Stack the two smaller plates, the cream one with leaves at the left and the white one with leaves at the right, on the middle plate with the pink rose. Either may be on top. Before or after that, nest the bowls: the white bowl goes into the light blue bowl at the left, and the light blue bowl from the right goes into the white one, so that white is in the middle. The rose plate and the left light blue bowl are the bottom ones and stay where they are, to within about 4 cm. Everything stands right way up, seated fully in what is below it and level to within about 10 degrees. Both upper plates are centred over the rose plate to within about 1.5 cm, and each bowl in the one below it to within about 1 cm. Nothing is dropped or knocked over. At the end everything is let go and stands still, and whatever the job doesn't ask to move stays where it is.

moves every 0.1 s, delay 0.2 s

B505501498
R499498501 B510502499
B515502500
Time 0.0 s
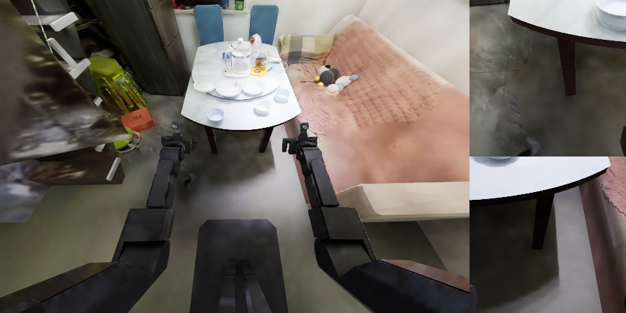C561 R572633349510556582599487497099e577607232 L435631349490554584599516502099e430607232

B518503500
B520504500
B520504500
B520504500
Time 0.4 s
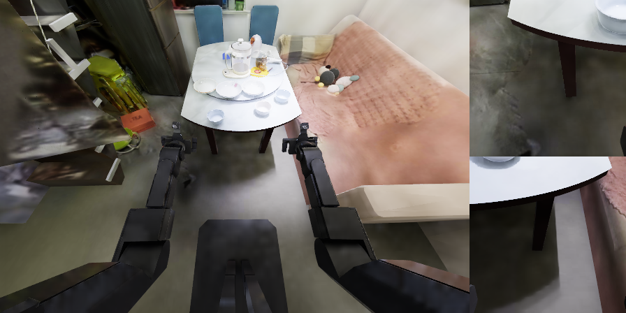C560 R575631351510556583599487497099e580605234 L437628351489554584599516502099e433605233

B520504500
B520504500
B520505500
B520505500
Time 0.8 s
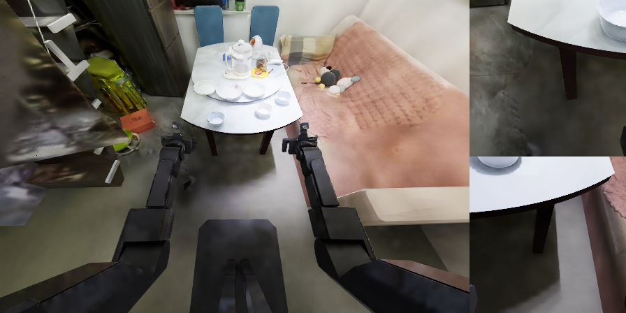C560 R575627347511556582599487496099e578601230 L437624348491554584599516501099e431601231

B520505500
B520504500
B520504500
B519504500
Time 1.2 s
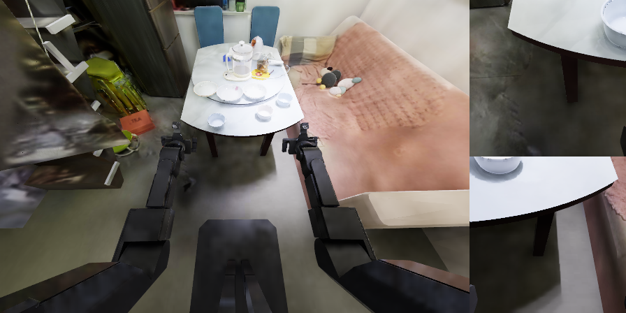C560 R574630353509556583599487498099e580605236 L437628352489554584599516503099e433605234

B519504500
B519504500
B520504500
B520505500
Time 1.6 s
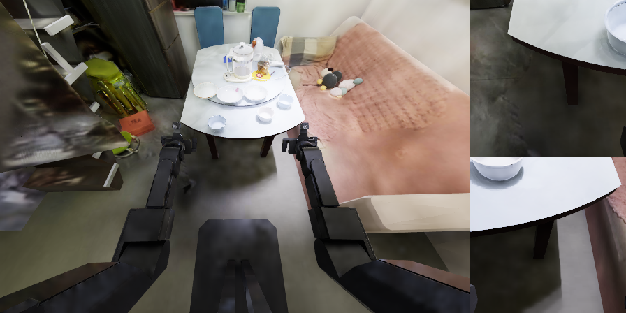C561 R572631349510556583599487498099e577606232 L435629348489554584599516503099e430606231

B520505500
B520505500
B520504500
B520504500
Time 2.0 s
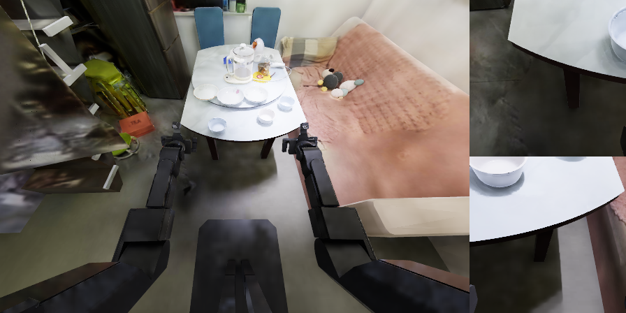C560 R577631349511556582599487495099e580606232 L439629351491554584599516500099e432605234

B520504500
B520504500
B520505500
B520505500
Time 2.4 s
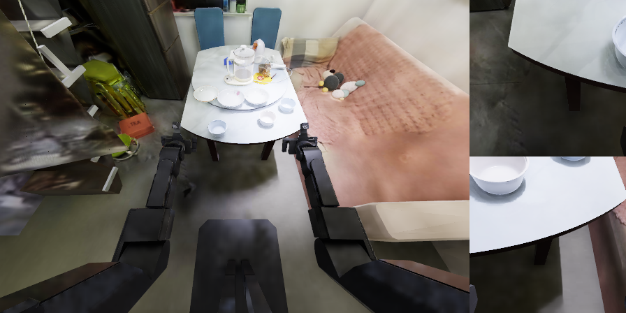C560 R574633353510556583599487497099e579607236 L436630353490554584599516502099e431607236

B520505500
B520504500
B520504500
B520504500
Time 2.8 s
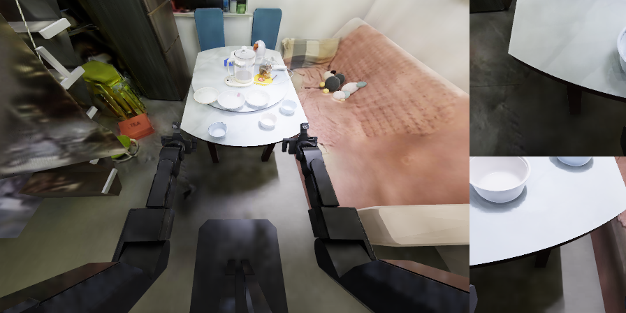C560 R579634347510556583599487497099e585608230 L442632347490554584599516502099e437608229

B520504500
B520504500
B520504500
B520505500
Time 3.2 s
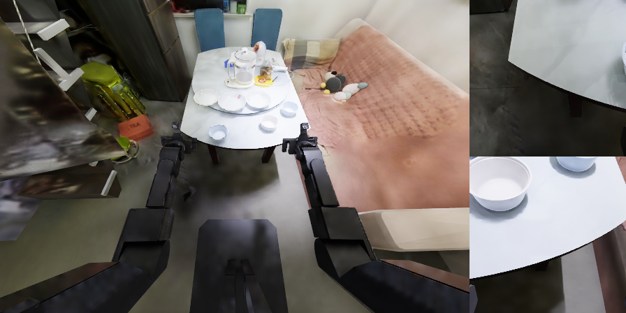C560 R574633351510556582599487497099e579607234 L437631351490554584599516502099e432607234

B519505500
B519505500
B520504500
B520504500
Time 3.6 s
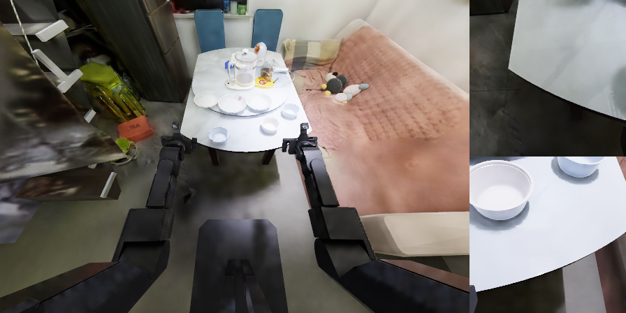C560 R571633349510556583599487497099e577608232 L434631349489554584599516502099e429607231

B520504500
B520504500
B520504500
B520504500
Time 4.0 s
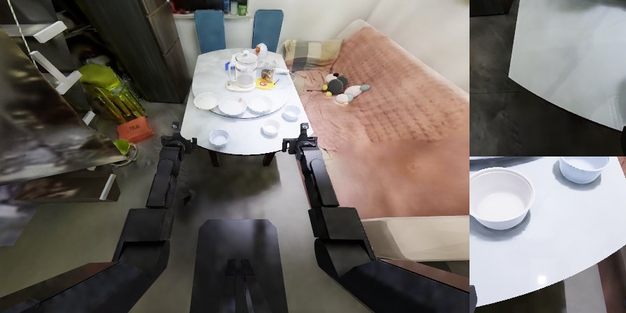C560 R577636349510556582599487497099e582610232 L440634349490554584599516502099e435610232

B520505500
B520505500
B520505500
B520504500
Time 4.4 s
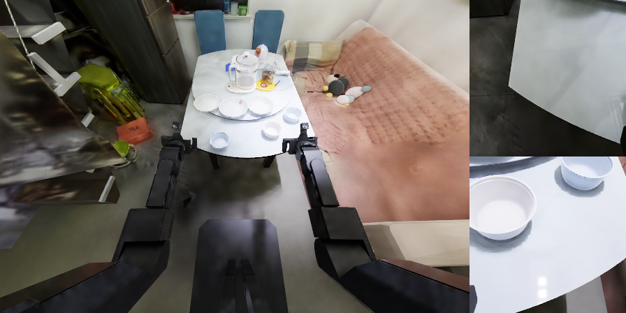C560 R574632351511556582599487496099e578606234 L437629352491554584599516501099e430606235

B520504500
B520504500
B520504500
B520505500
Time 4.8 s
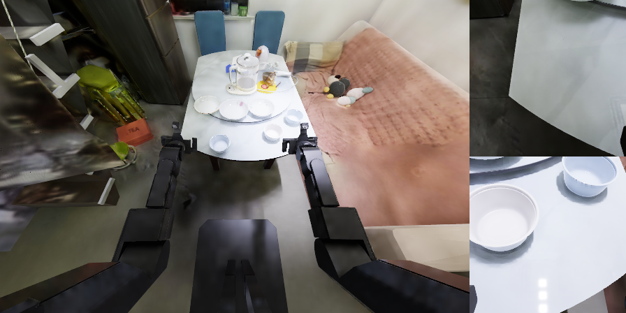C560 R576632351510556583599487497099e581607234 L439630350490554584599516502099e434606233

B519505500
B519505500
B519504500
B520504500
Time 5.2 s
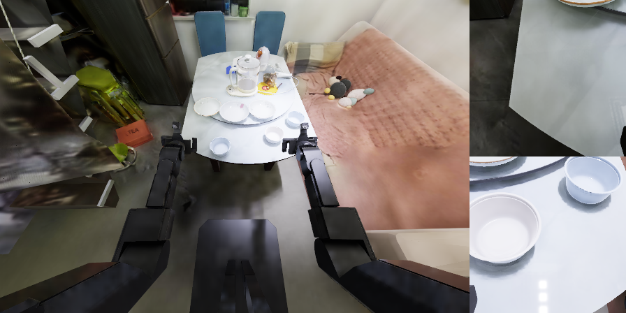C560 R573629348510556583599487497099e578604231 L436627348490554584599516502099e431604230

B520504500
B520504500
B520504500
B520504500
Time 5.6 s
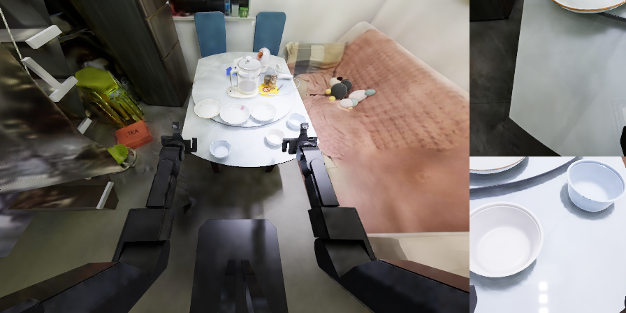C561 R576634351510556583599487497099e581608234 L439632350490554584599516502099e434608233

B520504500
B520505500
B520505500
B520505500
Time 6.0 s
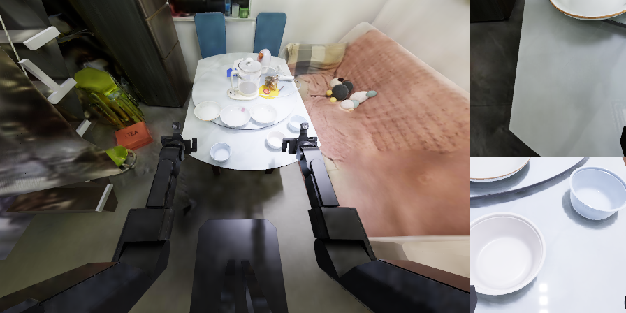C560 R575634348510556583599487497099e580608231 L437631348490554584599516502099e432608230

B520504500
B520504500
B520504500
B520504500
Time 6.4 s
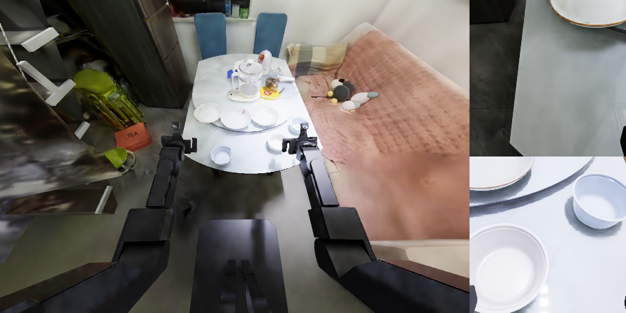C560 R575631350510556582599487497099e580605233 L438629350490554584599516502099e432605233

B520505500
B520505500
B520505500
B520504500
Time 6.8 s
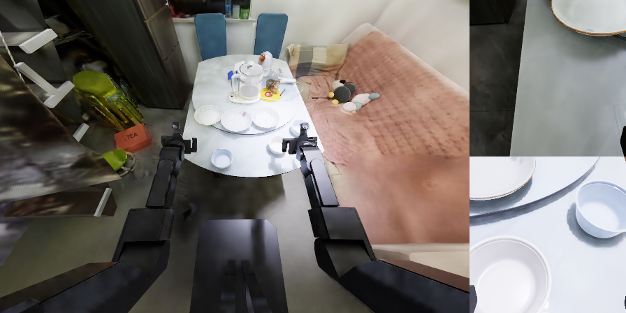C560 R576631353510556582599487497099e581605236 L439629353490554584599516502099e433605236

B520504500
B519504500
B519504500
B519504500
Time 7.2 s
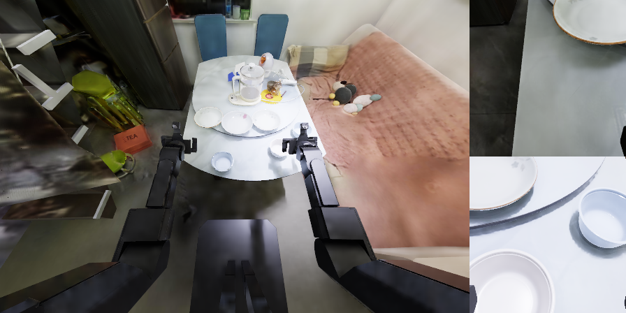C560 R577630349510556582599487497099e582605232 L440628349490554584599516502099e435604232

B520504500
B520505500
B520505500
B520505501
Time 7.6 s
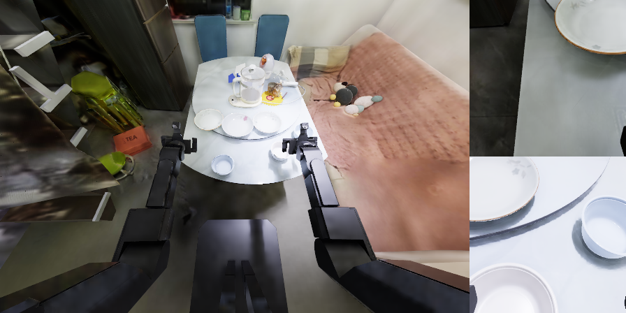C561 R575633347512556582599487495099e577608230 L437631350492554584599516500099e430607232

B520504500
B520504500
B520504500
B520504500
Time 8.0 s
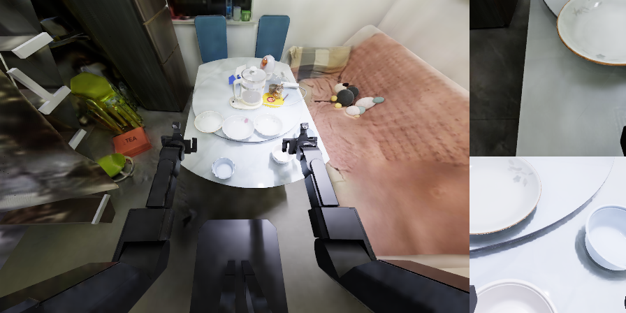C560 R574630351510556582599487497099e579604234 L437628351490554584599516502099e431604234

B520505500
B520505500
B520505500
B520504500
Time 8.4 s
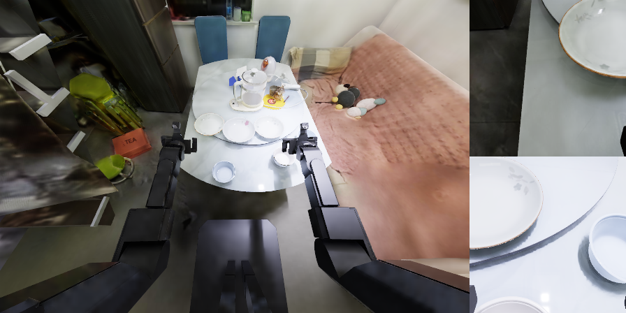C560 R574630351510556583599487497099e579604234 L437627350490554584599516502099e431604233

B520504500
B520504500
B520504500
B520504500
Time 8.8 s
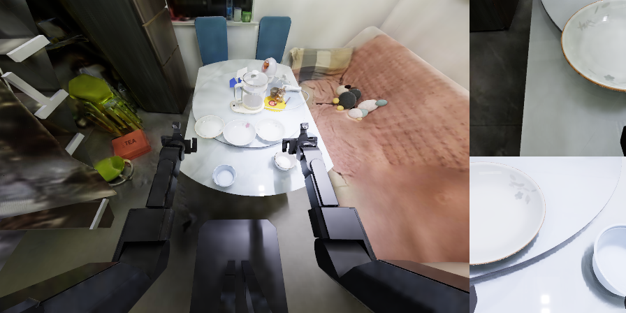C560 R574630351510556582599487497099e579604234 L437628351490554584599516502099e431604234

B520504500
B519504500
B515504500
B510503500
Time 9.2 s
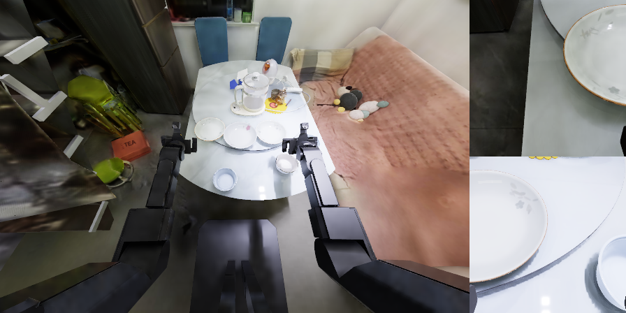C561 R576631353509556583599487498099e582606236 L439629353489554584599516502099e435605235

B505502500
hold
hold
hold
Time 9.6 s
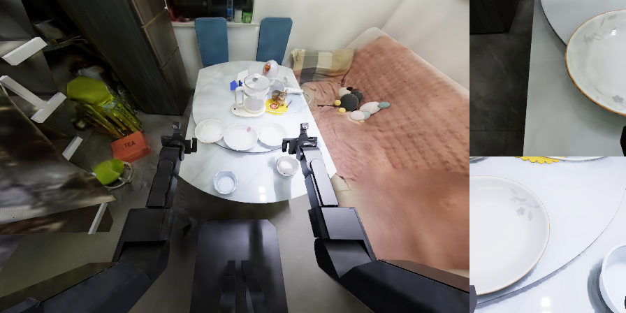C560 R573631351510556582599487497099e578605234 L436628351490554584599516502099e431605233

R502502500497502506460 L501503502497498494460
R504504501494503511460 L502505504495496487460
R508502504494505514460 L502505508494494484460
R509501507494506515469 L503505510494493483468
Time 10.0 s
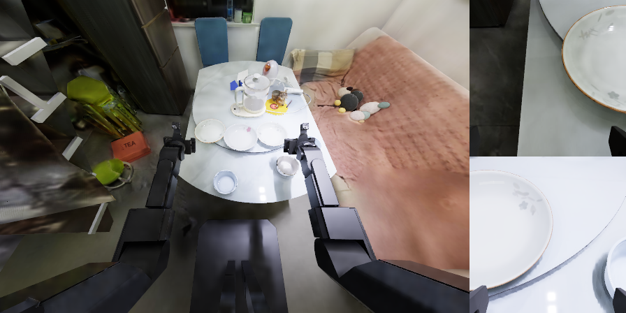C560 R573632350508558581599490497084e578605234 L437629350491556582599512502084e431605233

R509502507494506515485 L505506510494493482484
R507505505493505516500 L504509508493493482500
R507506504493506516500 L503509508492493482500
R507505505493506515500 L504508509492493482500
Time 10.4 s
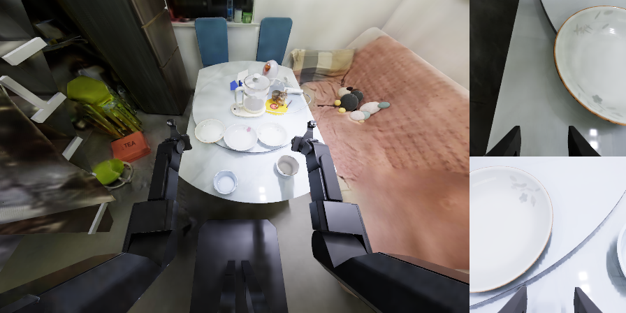C560 R575633351498568573598514490031e577605237 L438632353500566575598486512031e436605238

R504505506493506516500 L505507510493493482500
R504505507493506516500 L506508509493494482500
R503506506493506516500 L506509507493493482500
R503506506492505516500 L506509507493493482500
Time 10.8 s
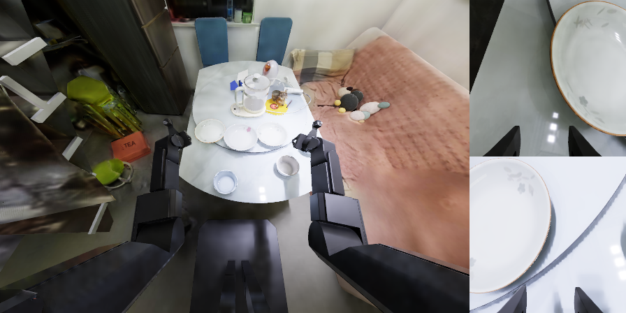C560 R576636351487574566592534480031e575605242 L439635355511572568590464523031e440605244

R501507505492505516500 L508508508493494481500
R501506507493506516500 L508508508492494481500
R499506506492506516500 L507508508492493482500
R498507506492506516500 L508508508493494482500
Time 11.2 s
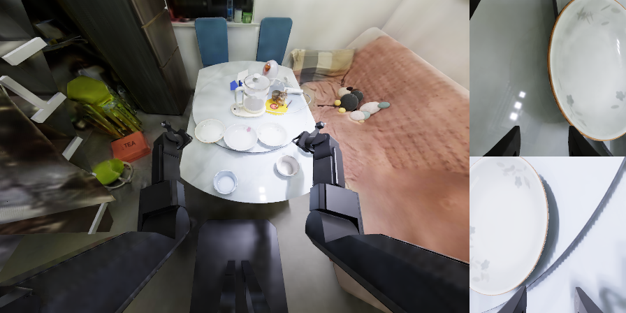C560 R577638352474577559581551470031e574604247 L440639357524575562576446536031e443604250

R498503506496503510500 L509506506496497488500
R498503504496503508500 L507505505496497491500
R497504503495504511500 L509505504495496487500e499496510
R497503506496504511500 L509504506495496487500e498495511
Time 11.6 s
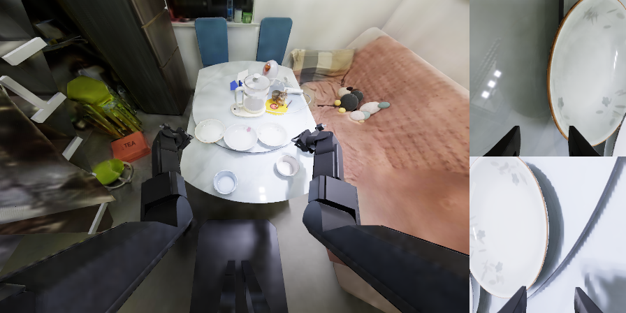C560 R576640354464576553569561460031e573602252 L441641359534574558562436546031e444602255

R496503507495504512500 L502503504497499495500
R495504506494504515500 L500500503
R496504505495503511500 L498499502
R499503504497502504500 L497499502
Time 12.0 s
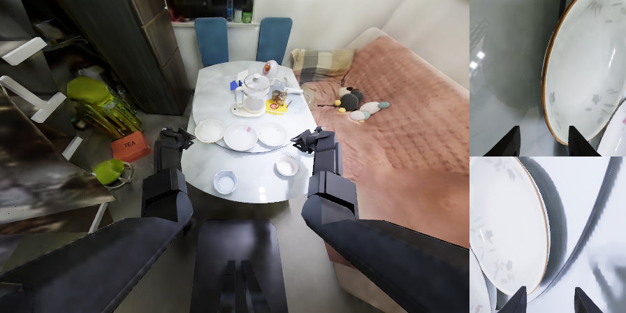C560 R575641354454574550556568452031e573601255 L444643360541572556551431551031e444601258

R500500502 L498499502
R500499502 L497498502
R500498503 L497498502
R500498503 L497499501
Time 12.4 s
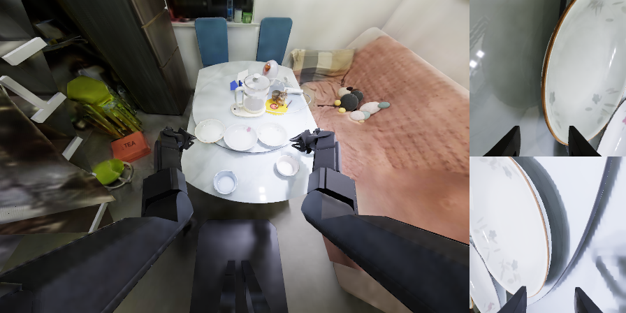C560 R574643355451573548551569449031e572600258 L444643360542572556551431551031e444601258

R500499502
hold
hold
hold
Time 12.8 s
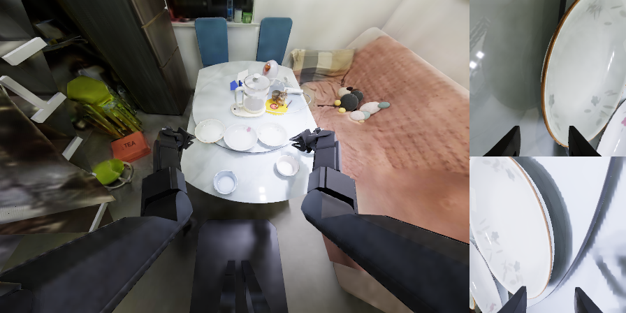C560 R574642356451572548551569449031e572600258 L444643360541572556551431551031e444601259

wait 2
R496505504 L504507507
R492511508 L508515515
R492509506 L508513510
R491509505 L508513507
R493509506 L506515508
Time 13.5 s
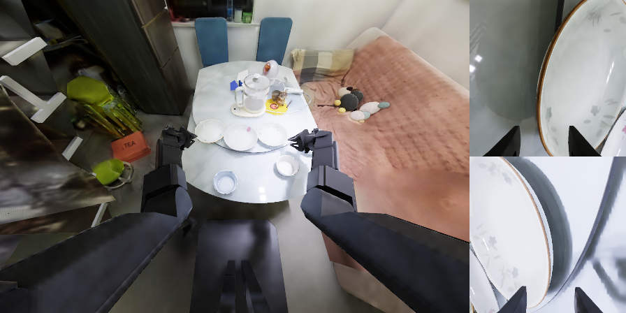C560 R573645357451572549550569448031e572600260 L445645364541571557551430551031e444600262

R492509506 L508515509
R493507505 L507511507
R492507504 L505507502
R493507504 L502505498
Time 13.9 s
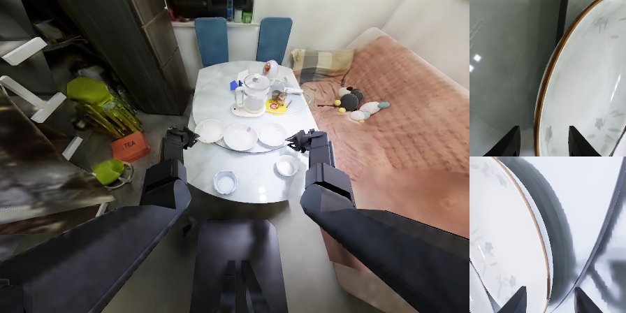C560 R571648360451572549549569448031e572599262 L447650368541571557550430551031e443597266

R492506504 L501502498
R493506504
R494505504
R494506503
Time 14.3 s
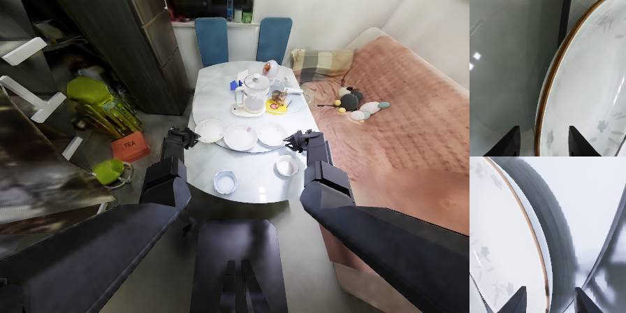C560 R569651361451572549549569448031e572598264 L447651368542572556550430552031e443597267

R496504502
R497502501
hold
hold
